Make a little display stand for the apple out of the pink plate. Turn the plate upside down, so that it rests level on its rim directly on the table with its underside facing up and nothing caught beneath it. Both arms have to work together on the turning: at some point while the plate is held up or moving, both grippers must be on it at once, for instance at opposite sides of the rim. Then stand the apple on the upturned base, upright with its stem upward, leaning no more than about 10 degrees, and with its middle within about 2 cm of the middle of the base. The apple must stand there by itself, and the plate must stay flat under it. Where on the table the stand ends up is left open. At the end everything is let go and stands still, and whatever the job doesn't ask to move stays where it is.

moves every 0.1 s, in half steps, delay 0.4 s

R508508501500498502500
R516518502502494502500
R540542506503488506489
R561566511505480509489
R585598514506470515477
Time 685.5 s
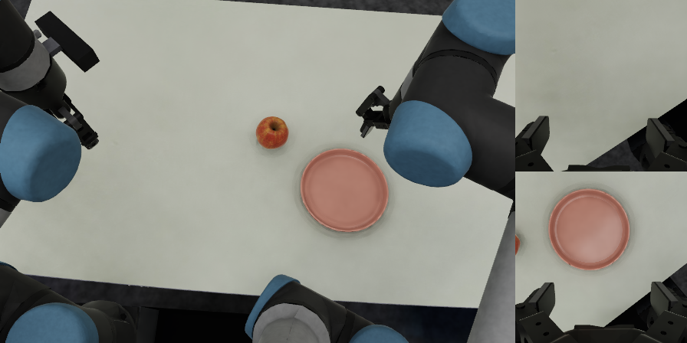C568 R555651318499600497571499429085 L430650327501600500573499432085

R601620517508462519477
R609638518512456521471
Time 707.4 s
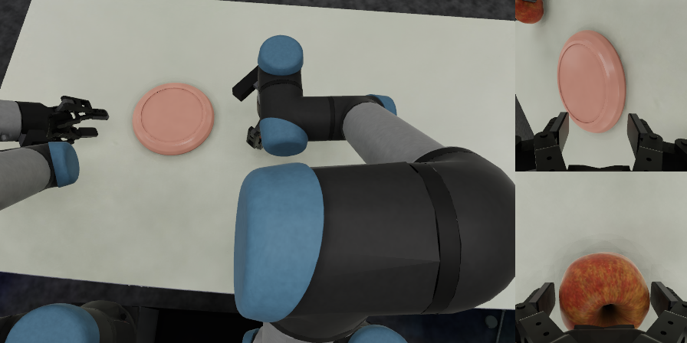C568 R513717358500600500568500573085 L419697354567567533440575470052

R498480500500500500460
R498468502500500500460
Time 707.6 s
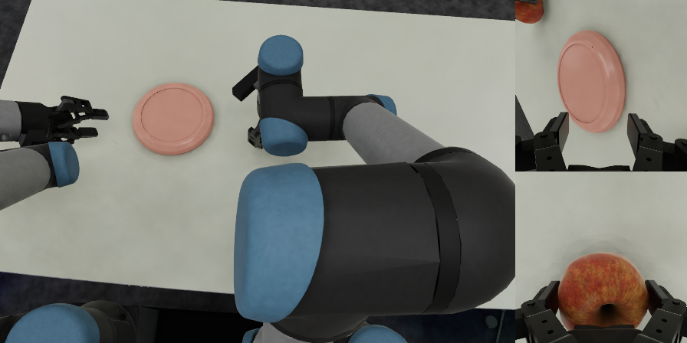C568 R513716358500600500568500573073 L419697354567567533440575470052

R477442505
R458418511
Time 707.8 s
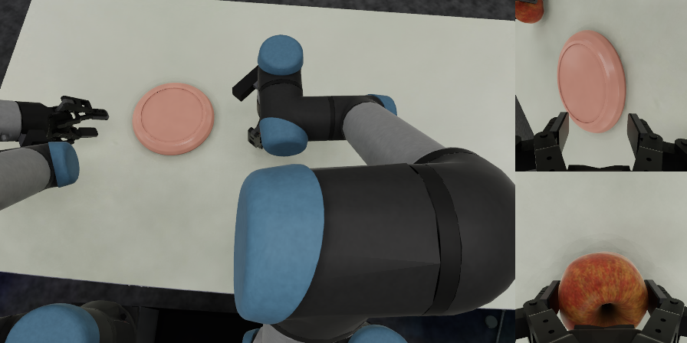C568 R513716358500600500568500573071 L419697354567567533440575470052

R419406519
R386402527
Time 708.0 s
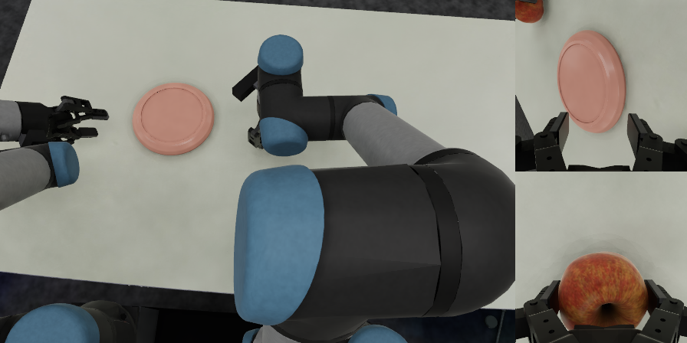C568 R513716358500600499568500573071 L419697354567567533440575470052

R356414532
R335426536
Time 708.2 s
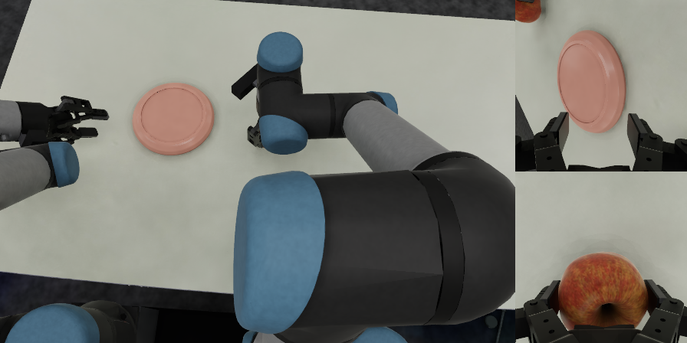C568 R512713358500600499568501573071 L419697354567567533440575470052

R321446538
R312462539
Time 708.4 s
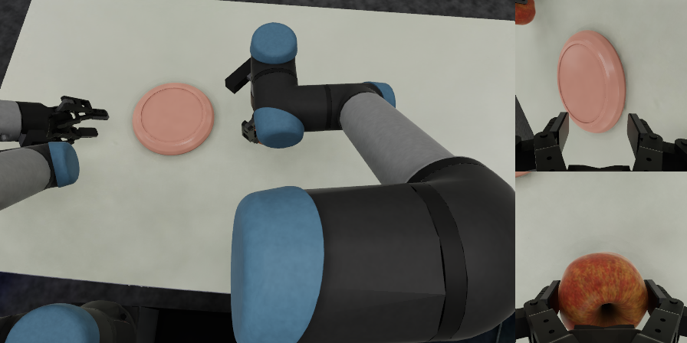C568 R508708359500600499568501573071 L419697354567567533440575470052

R308482539
R308496539
